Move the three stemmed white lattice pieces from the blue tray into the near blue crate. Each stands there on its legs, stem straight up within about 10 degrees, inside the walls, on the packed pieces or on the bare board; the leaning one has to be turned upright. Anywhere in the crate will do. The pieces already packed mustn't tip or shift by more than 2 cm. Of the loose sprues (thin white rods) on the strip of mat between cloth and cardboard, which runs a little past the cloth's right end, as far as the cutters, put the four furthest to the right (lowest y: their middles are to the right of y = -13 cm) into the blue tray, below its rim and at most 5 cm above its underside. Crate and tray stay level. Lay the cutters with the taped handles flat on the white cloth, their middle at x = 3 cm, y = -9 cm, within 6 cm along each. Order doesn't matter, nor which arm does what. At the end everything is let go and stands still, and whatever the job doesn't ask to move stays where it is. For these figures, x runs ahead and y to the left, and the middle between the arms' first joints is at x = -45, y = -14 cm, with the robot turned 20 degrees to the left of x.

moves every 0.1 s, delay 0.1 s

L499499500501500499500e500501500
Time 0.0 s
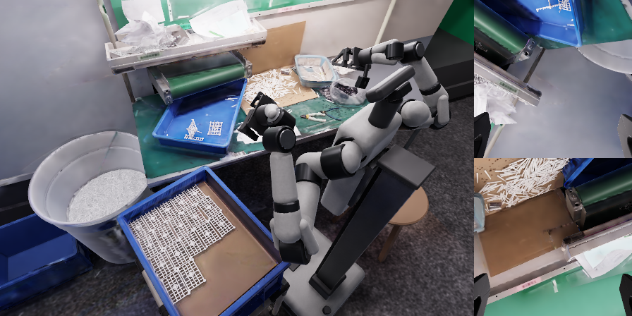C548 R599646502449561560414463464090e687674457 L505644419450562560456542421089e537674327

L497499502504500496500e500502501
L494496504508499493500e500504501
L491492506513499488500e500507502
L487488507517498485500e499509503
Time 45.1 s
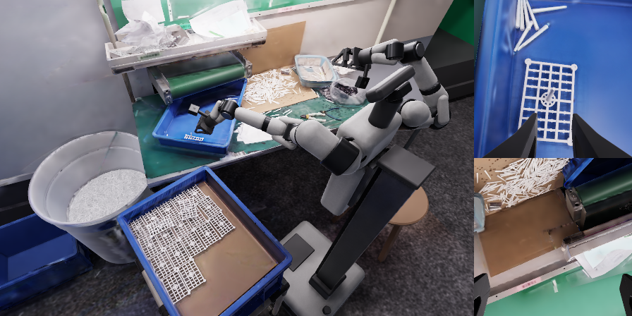C548 R599646502449561560414463464090e687674457 L450722488433571521521490597023e554682440

L499500498
hold
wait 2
L498502500498501500500
L496503500497503501500
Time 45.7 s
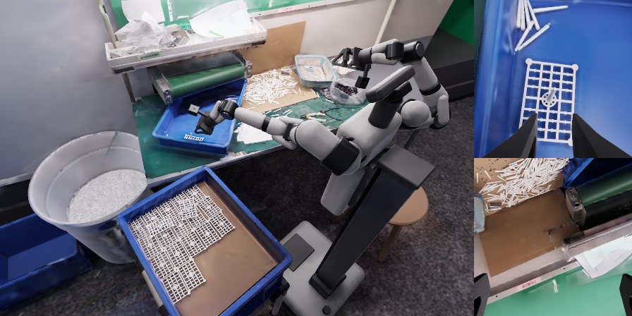C548 R599646502449561560414463464090e687674457 L450722488433571521521491597023e553682440

L493506501495505502500
L491510502494506502500
L489512504494506501500
L486510504496504502500
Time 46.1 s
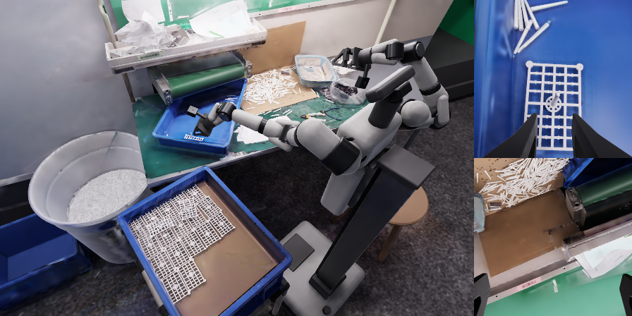C548 R599646502449561560414463464090e687674457 L447726489433572520526497596023e549682438

L485510503498502502500
L487510503
L490507502e486484501
L492502500e490484502
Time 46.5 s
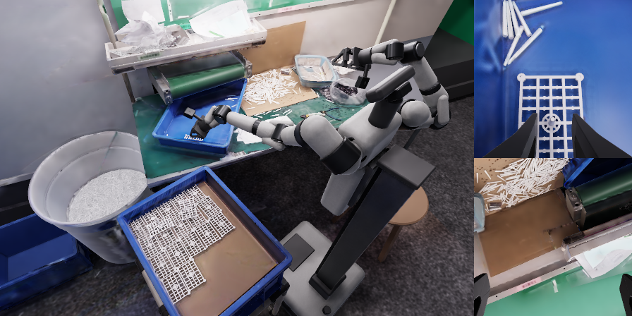C548 R599646502449561560414463464090e687674457 L443731490433572521529500596023e542679436

L496497503500501501476
L500497505500502500476
L500498502500501500488
hold
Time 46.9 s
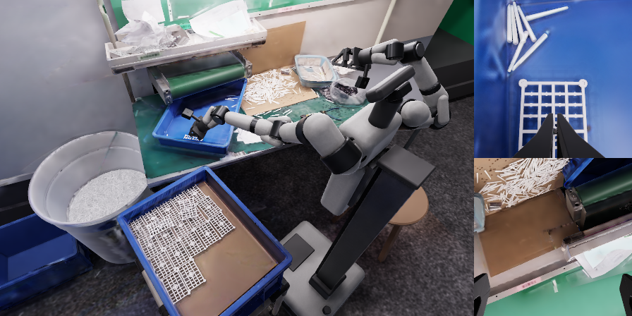C548 R599646502449561560414463464090e687674457 L441731490433571521529500596002e540676437

hold
hold
L502497502
L502492503
L504486507
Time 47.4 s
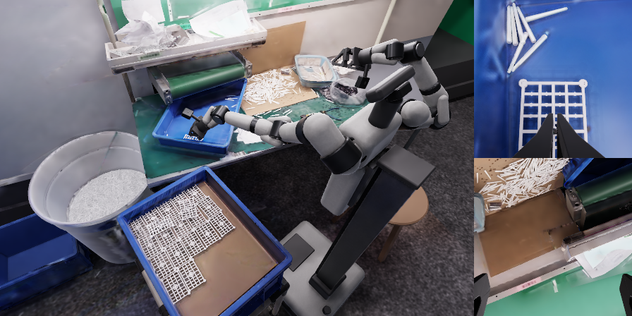C548 R599646502449561560414463464090e687674457 L441731490433571521529500596002e540675437

L505479511
L505474512
L504473511e505482510
L504480508e504483508
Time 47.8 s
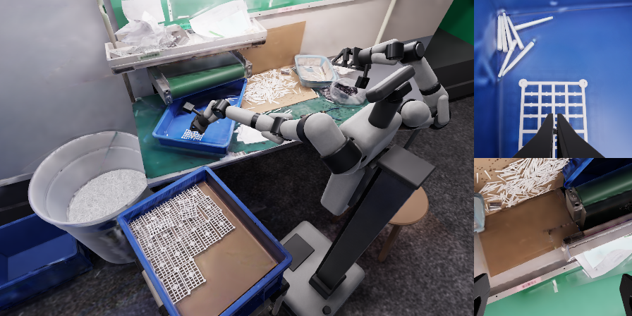C548 R599646502449561560414463464090e687674457 L442724494433571521530499595002e541672438

L504482509
L505492507
L503498502
L502501499
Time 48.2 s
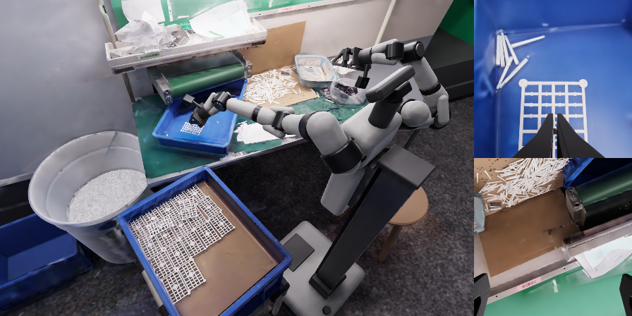C548 R599646502449561560414463464090e687674457 L443717496432570522530499595002e542668441

L502502500
L503502500
L502501500
L502502500
hold
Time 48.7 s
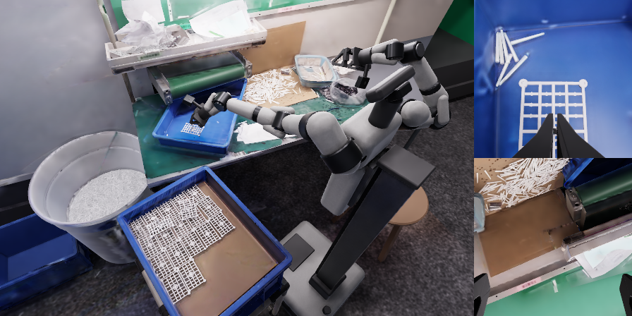C548 R599646502449561560414463464090e687674457 L443718496433571522530499595002e542668441

hold
L500496498
L500491496
L500482493
L500477492
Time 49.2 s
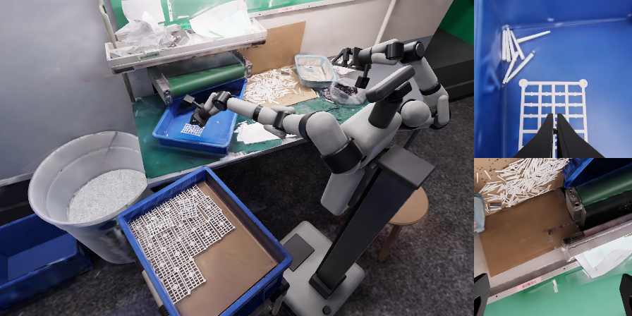C548 R599646502449561560414463464090e687674457 L443716494433571520529501596002e544668441

L501476488
L502479484
L501488474
L502497468501501500498
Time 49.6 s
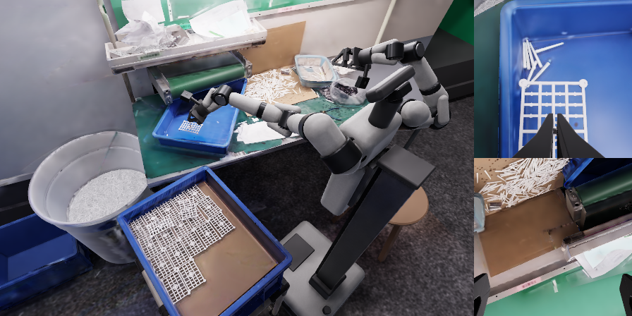C548 R599646502449561560414463464090e687674457 L443706488432571521529500596002e549670443

L502503469e507532490
L503507468e500539483
L500507464
L497507459499500501498
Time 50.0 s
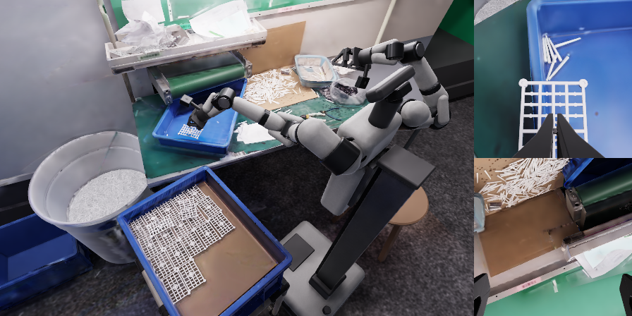C548 R599646502449561560414463464090e687674457 L444705477432570523531499595002e551681440

L498507460
L499504463e492532472
L498502462500501501498e490530471
L498502464
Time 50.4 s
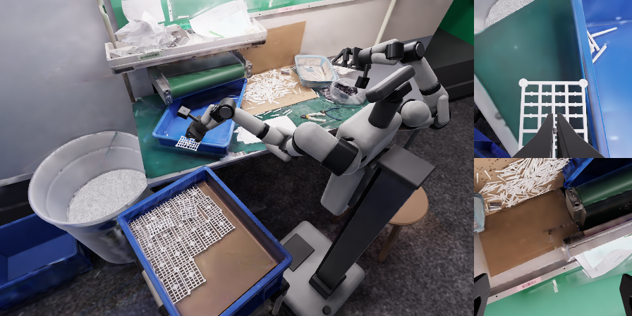C548 R599646502449561560414463464090e687674457 L444707461432570522530500595002e550692431

L499503462
L499501464
L498501464500501502498
L499501465
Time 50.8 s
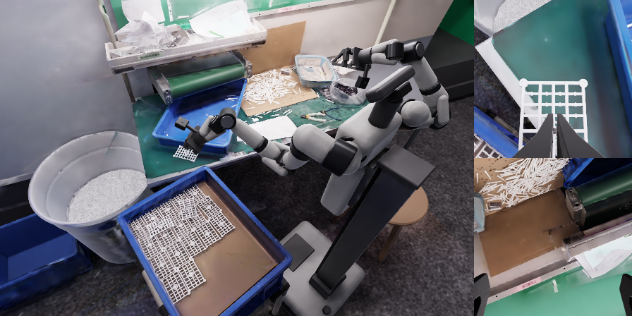C548 R599646502449561560414463464090e687674457 L443707446432570522531500595002e546701420

L500502464
L499502464
L499501464
L499501464500501501498
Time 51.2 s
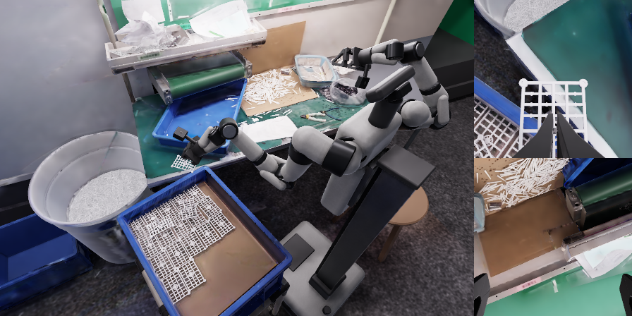C548 R599646502449561560414463464090e687674457 L444708433431569523532499595002e544707409

L499501464
L500502462500501501498
L500501464
L500501463
